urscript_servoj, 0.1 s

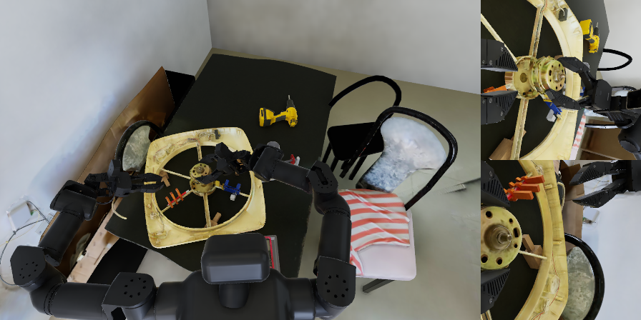R joints -86 -22 102 -72 -75 8 31, 559 154 153, 10 86 -50, 99 -12 0, 82. L joints -70 84 -76 -91 61 4 -60, 484 305 201, 31 -81 -50, -93 -36 -1, 26. Camera -105 -22 1185, 57 -1 -82, -4 -100 -2
servoj([-1.5094, -0.3852, 1.7856, -1.2588, -1.3094, 0.1374, 0.5415]) # right
rq_move(62) # right
servoj([-1.2235, 1.4584, -1.3303, -1.5850, 1.0651, 0.0750, -1.0467]) # left
rq_move(192) # left

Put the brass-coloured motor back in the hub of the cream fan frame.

servoj([-1.4948, -0.3818, 1.7921, -1.2563, -1.2967, 0.1220, 0.5310]) # right
rq_move(158) # right
rq_move(191) # left
